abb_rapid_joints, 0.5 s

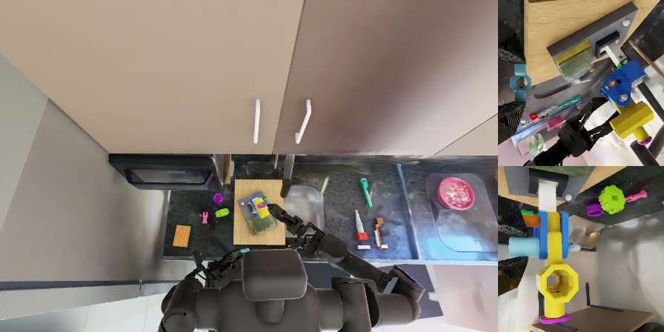R joints 0 -58 48 -119 53 2 -12, 374 -43 167, 63 76 -14, 14 7 99, 25. L joints 54 21 1 -122 47 20 -41, 182 70 87, 55 -81 -20, -35 -44 82, 45. Camera 77 58 1347, 39 -1 -92, 0 -100 1
T_ROB_R: MoveAbsJ [0.0,-57.6,47.7,-119.3,52.6,2.1,-12.3], vmax, fine, tool0;
T_ROB_R: g_MoveTo 25.1;
T_ROB_L: MoveAbsJ [54.0,20.8,1.4,-121.8,47.2,19.8,-40.7], vmax, fine, tool0;
T_ROB_L: g_MoveTo 45.3;

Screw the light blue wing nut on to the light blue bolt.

T_ROB_R: g_MoveTo 0.0;
T_ROB_L: MoveAbsJ [47.0,18.5,7.6,-120.9,81.3,47.2,-20.3], vmax, fine, tool0;
T_ROB_L: g_MoveTo 0.0;
